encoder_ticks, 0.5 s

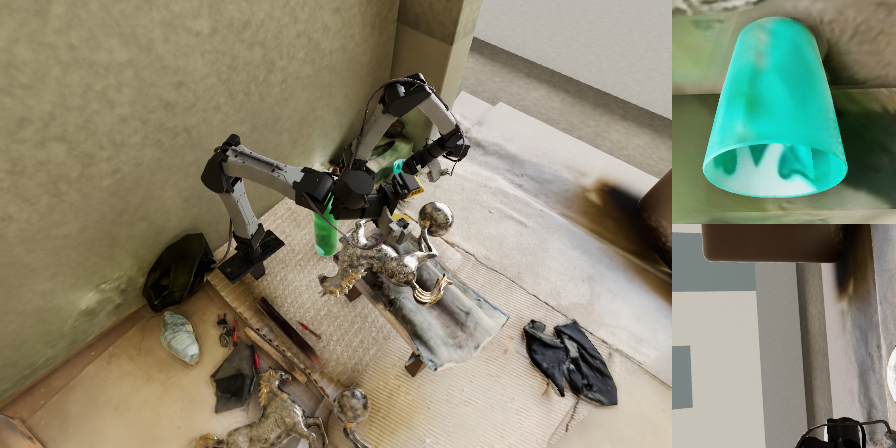R joints 22 85 79 -12 -35 75, 374 41 496, 49 83 -24, -6 -25 -97, 92. L joints 53 118 69 -62 -23 49, 111 478 139, -50 -1 -86, 0 -100 1, 94. Camera 656 -494 1197, -42 42 -80, 71 71 0
2303,3013,2945,1913,1647,2906,92,2649,3387,2837,1344,1787,2606,94

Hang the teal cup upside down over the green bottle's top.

2303,3013,2944,1914,1646,2907,93,2674,3426,2805,1425,1779,2631,94
